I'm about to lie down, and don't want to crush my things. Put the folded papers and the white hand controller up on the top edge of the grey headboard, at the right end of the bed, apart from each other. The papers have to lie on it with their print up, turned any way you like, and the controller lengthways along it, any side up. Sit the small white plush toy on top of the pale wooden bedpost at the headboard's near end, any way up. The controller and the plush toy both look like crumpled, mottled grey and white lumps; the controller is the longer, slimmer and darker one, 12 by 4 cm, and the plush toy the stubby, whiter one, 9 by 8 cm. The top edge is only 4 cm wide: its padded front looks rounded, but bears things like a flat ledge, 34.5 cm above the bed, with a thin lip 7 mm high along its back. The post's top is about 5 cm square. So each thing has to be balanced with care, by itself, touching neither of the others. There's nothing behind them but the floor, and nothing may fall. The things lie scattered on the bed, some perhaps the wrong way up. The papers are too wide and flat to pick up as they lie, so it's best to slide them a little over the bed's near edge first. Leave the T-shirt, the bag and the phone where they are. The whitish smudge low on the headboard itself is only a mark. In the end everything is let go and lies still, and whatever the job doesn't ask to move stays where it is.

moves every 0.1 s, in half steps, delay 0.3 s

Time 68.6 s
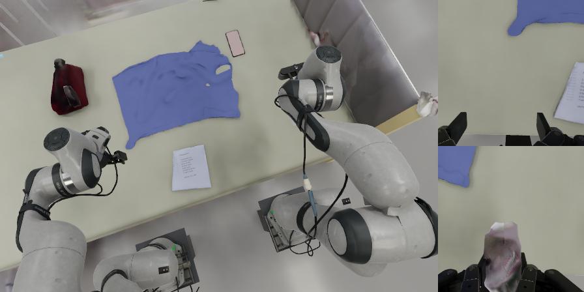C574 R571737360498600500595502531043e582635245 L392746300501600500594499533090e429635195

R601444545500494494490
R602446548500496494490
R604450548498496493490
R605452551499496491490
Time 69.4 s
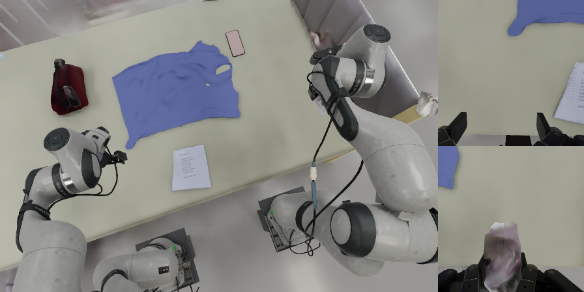C574 R594721365496600502595503531043e583635246 L392746300501600500594499533090e429635195

R612454554497496490490
R612456554496496492490
R614460554495496492490
R614462554495496492490
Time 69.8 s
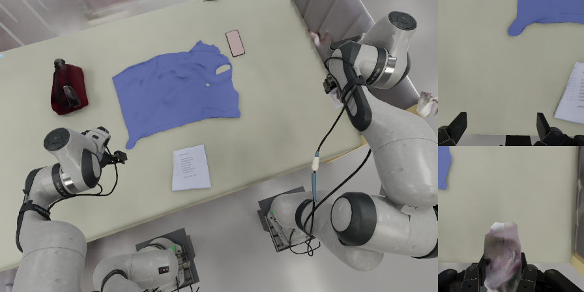C574 R605713369497600502595503531043e584634250 L392746300501600500594499533090e429635195

R614468556496496492490
R613472558496498492490
R615478559496498494490
R615482559496498494490
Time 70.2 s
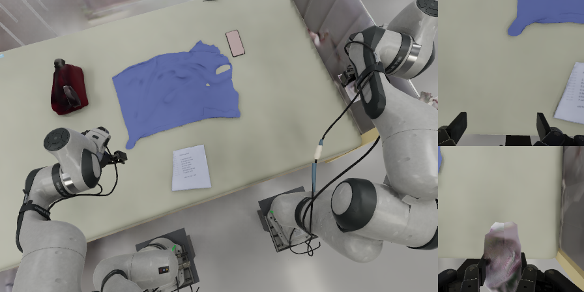C574 R618707372498600502595502532043e584634256 L392746300501600500594499533090e429635195

R617488560496498494490
R619492560496498494490
R619498560496496494490
R620500561496496494490
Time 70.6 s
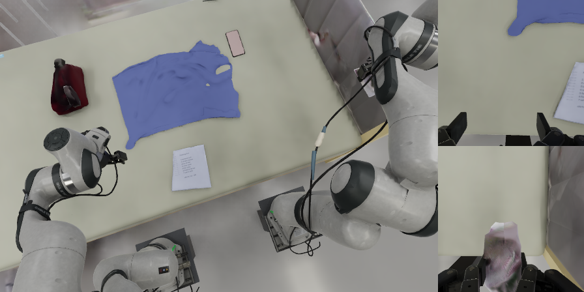C574 R631703375498600502595501532043e585634264 L392746300501600500594499533090e429635195

R620504561496496494490
R621508559496496492490
R623510560496496492490
R620512557496496492490
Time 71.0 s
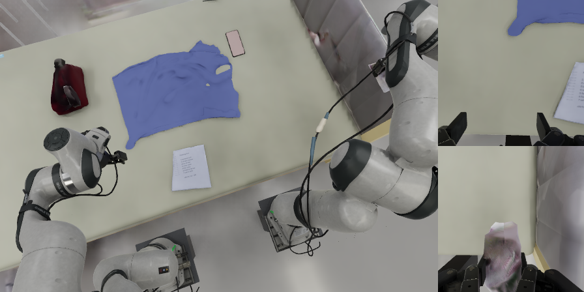C574 R644701379497600502595502532043e586635275 L392746300501600500594499533090e429635195

R597510550496498492490
R587518547495496492490
R578522543495496492490
R574524542496496492490
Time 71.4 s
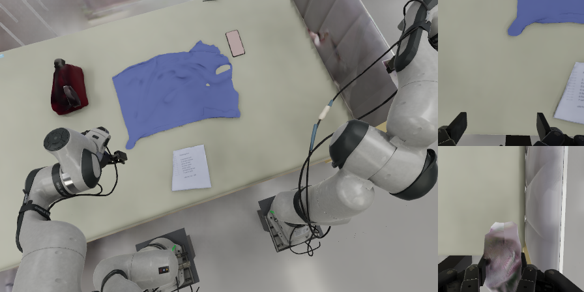C574 R658702383497600502595502532043e588638286 L392746300501600500594499533090e429635195

R567522537496496492490
R557526531496496492490
R547528528496496492490
R537528526496496492490
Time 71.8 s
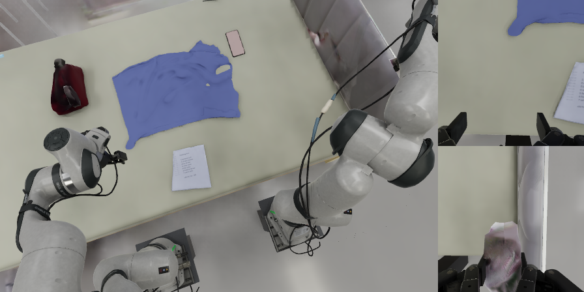C574 R665704386497600502595502531043e590642293 L392746300501600500594499533090e429635195

R535528526498496493490
R535528526498496493490
R537530526500496494490
R539530527501496492490
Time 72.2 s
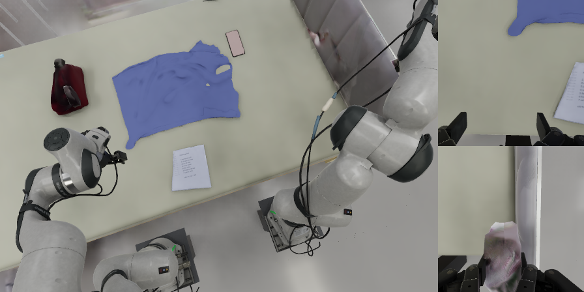C574 R668706387497600501595502531043e592643296 L392746300501600500594499533090e429635195

R537526526501496492490
R537522526501496492490
R535518526501496492490
R533516525501496492490
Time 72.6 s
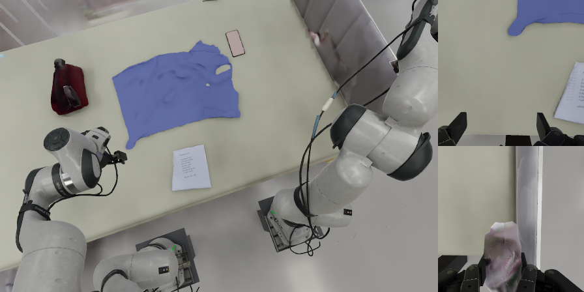C574 R668709387497600500595503531043e592644297 L392746300501600500594499533090e429635195

R533514525501496492490
R533514525501496492490
R530514522501498492490
R524510517
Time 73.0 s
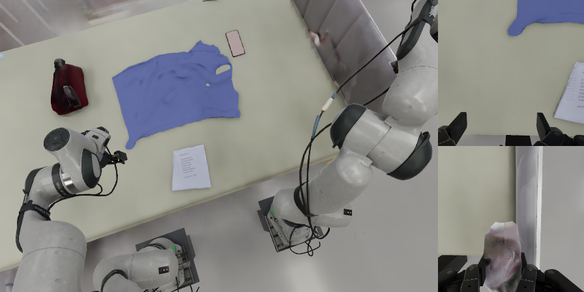C574 R668709387497600500595503532043e592644297 L392746300501600500594499533090e429635195

R513504511
R505498504
R500494500
R497494497
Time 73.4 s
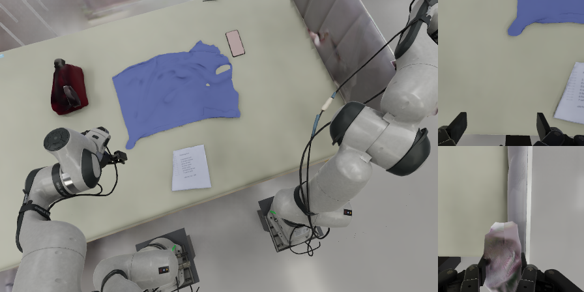C574 R672712390500600500595500533043e593646300 L392746300501600500594499533090e429635195

R498496495
R495498496
R493500495
R493500495
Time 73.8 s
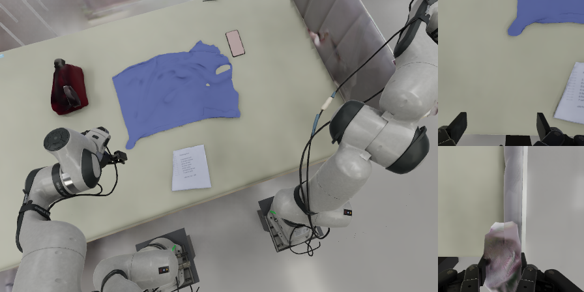C574 R673711391501600500594499533043e593647301 L392746300501600500594499533090e429635195

R493500495
R493500495
R493500495
R493500495
R493500495
R493500495
R493500495
R495500496
R494500498
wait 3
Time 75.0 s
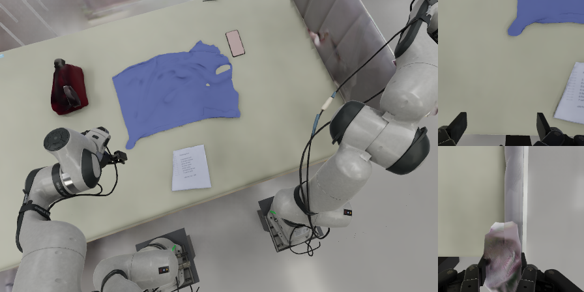C574 R673711390501600500595499533043e593646300 L392746300501600500594499533090e429635195

hold
hold
hold
R502510501
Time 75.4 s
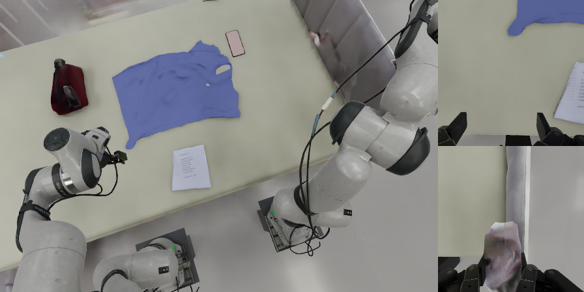C574 R672711390500600500594500533043e593646300 L392746300501600500594499533090e429635195

R502518501
R502522501
R505522504
R507522505
R508518507
R510518508
R510518508
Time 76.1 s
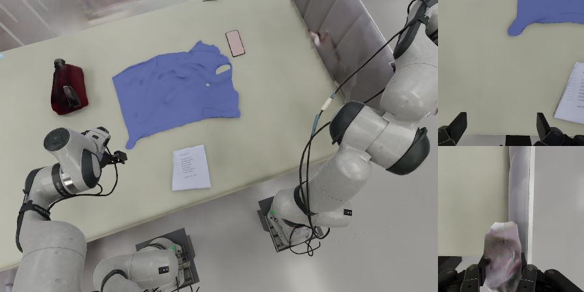C574 R671714389499600499594501533043e593646300 L392746300501600500594499533090e429635195

R510512508
R510508508
R510504508
R510502508
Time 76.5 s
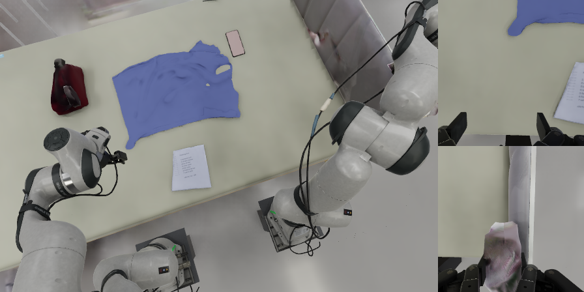C574 R671716389499600499595501533043e593646300 L392746300501600500594499533090e429635195

R510502508
R508502507
R505502504
R503502503
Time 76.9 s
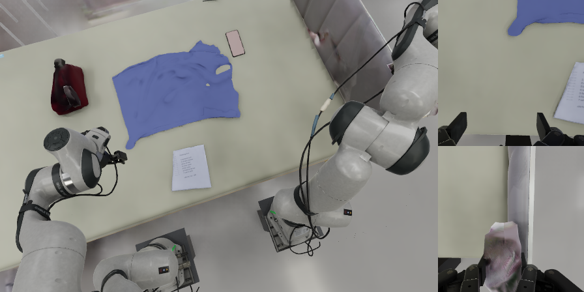C574 R672717390500600499595501533043e593646300 L392746300501600500594499533090e429635195

hold
hold
hold
R504502499 L520508503499488502500
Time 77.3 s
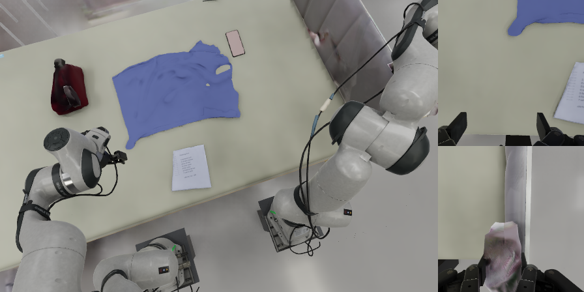C574 R672717390500600500595499533043e593646300 L392746300501600500594499533090e429635195

R506502500 L538516506499476502500
R506502500 L562526510499462502500
R506502500 L577532511502456501500
R506502500500500500529 L587534513502450501500
R506502500500500500529 L587536513501448498500
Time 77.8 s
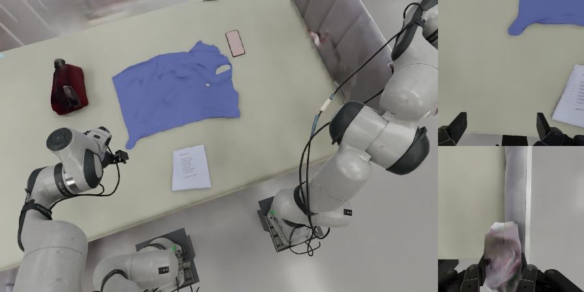C574 R672717390500600500595499533043e593646300 L394747300500600500592500539090e430635195

R506502500500500500529 L585534512501446498500
R504502499500500500521 L584536514501446498500
R504502499500500500512 L582538515500446500500
L584540516500446500500
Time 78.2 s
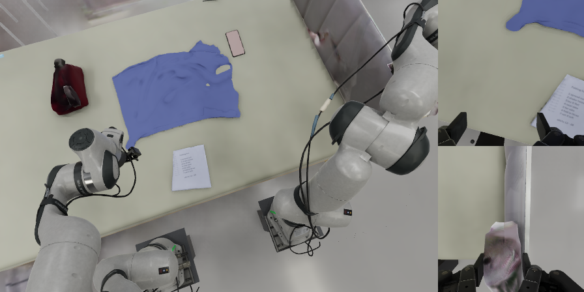C574 R673717390501600501595499533056e593646300 L406752302500600500581500559090e432635196

R501476503 L584540516498446499500
R499450502 L586540516499446497500
R499422502 L581538517499448497500
R496402499 L577538515499450497500
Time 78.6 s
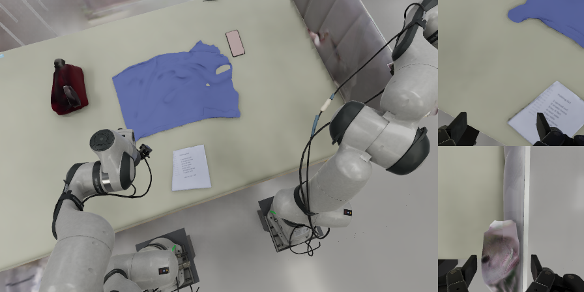C574 R673717390501600501595499533072e593646300 L418756303499600501563500577090e434634198

R497412497 L561532514498460499500
R480416491497504503500 L565534513498458499500
R465420485497506503500 L571536515501454498500
R466444488497506503500 L557528512501464498500
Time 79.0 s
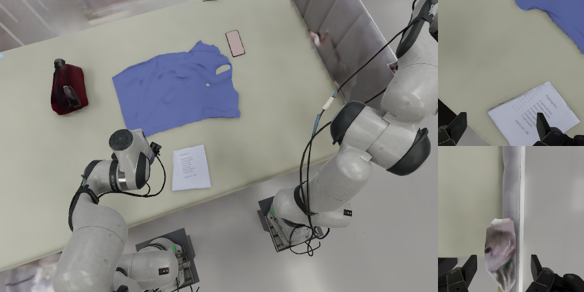C574 R674707391502600502594498533072e593646300 L429761305499600500543500590090e435634201

R445462476497512503500 L564532513499462497500
R425482466495518502500 L568534512499458497500
R406494455495522502506 L576536515499454497500
R392502446495522502506 L579536516499454497500
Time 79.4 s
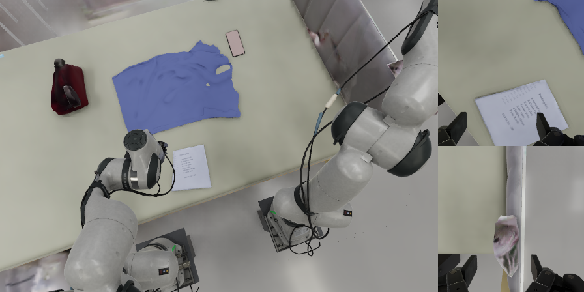C574 R672697390501600502595498532072e593645299 L437764306499600501525500597090e437633205

R388506440497522503507 L561528514499466497500
R390508439499522502500 L540518513499480497500
R390512439501522503500 L523510513499488497500
R393514438502522501500 L515506512499492497500
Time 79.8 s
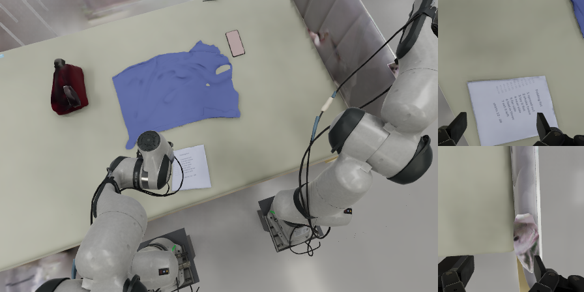C574 R662696387501600500597499524079e590642292 L446768307498600501505499600090e438633209

R393516438502522501500 L515504512499494497500
R395518436502522501500 L513504511
R397522437502522501506 L512504509
R402524437503522499506 L506504506
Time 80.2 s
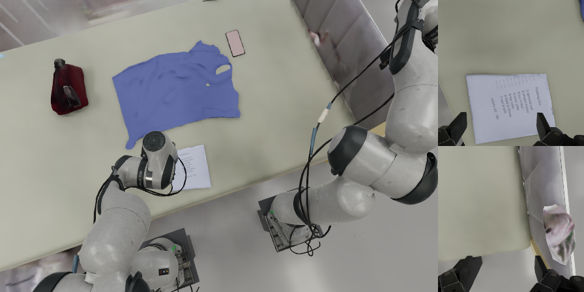C574 R648697381500600499599500515081e586636280 L448770307498600501500499600090e439633211

R404526437501524498506 L501504504
R406528438501524498500 L497502503
R408532437501524498500
R412534438501522496500
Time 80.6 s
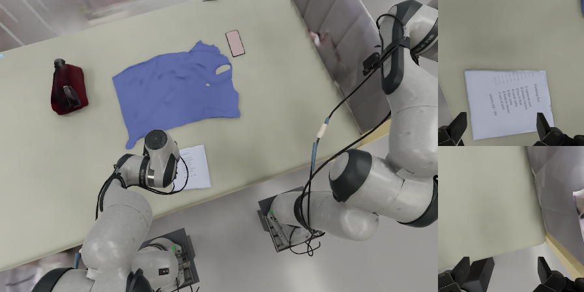C574 R634699374499600499600501505087e584634267 L450770308499600500498500600090e439633212

R414538437501522496500
R415540435501522496500
R418542434503524497500
R423542436503522497500
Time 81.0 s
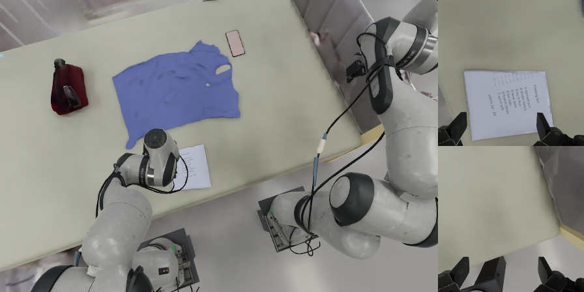C574 R621703368498600499600502495088e583634256 L450770308500600500497500600090e439633213

R446532449503518497500
R453530453501516496500
R460528458501516496500
R461528460501516496500
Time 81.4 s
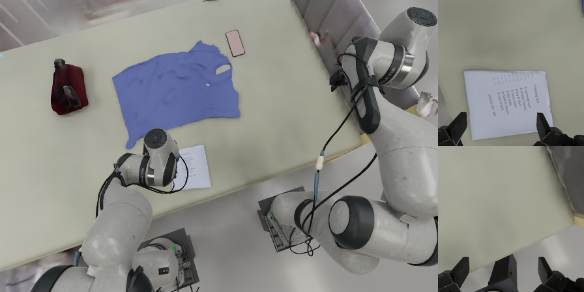C574 R609708361498600499599502486088e582635246 L450770308499600500498500600090e439633213

R467524467501512496500
R473520469501512496500
R478516473501510496500
R482514474501510496500
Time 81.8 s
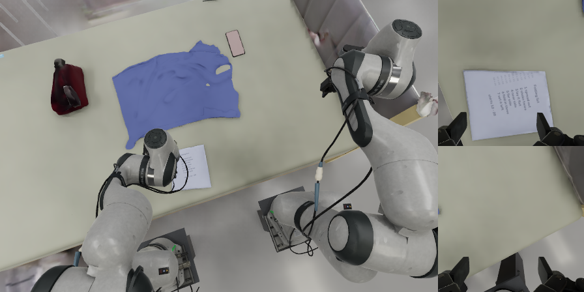C574 R603712357498600500598502480088e582636240 L450770308499600500498500600090e439633213

R483512477501510496500
R485512477501510496500
R485512477501510496500
R484512479501508496500 L499500496
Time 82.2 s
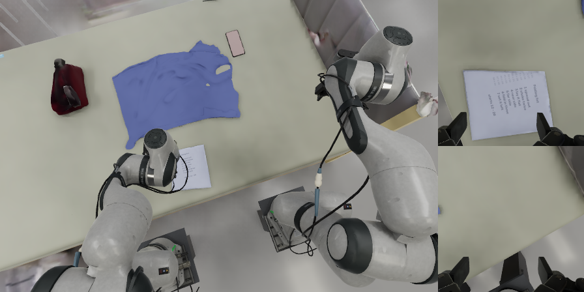C574 R599714355498600500597502477088e581637237 L450770309499600500498500600090e439633213

R490510481501508496500 L499502496
R493506485501506498500 L499502496
R498504487501506498500 L499502496
R500504487501506498500
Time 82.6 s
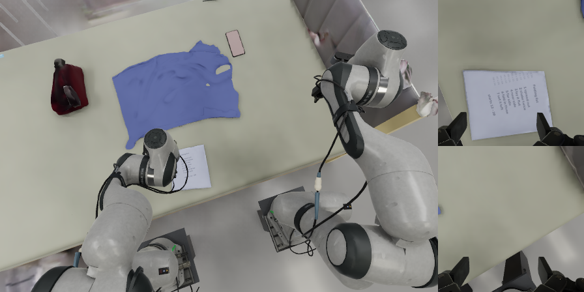C574 R597715353498600500597501475088e581637235 L450770309499600500498500600090e439633213

R500504489499506497500
R500504489
R502502490
R503502492
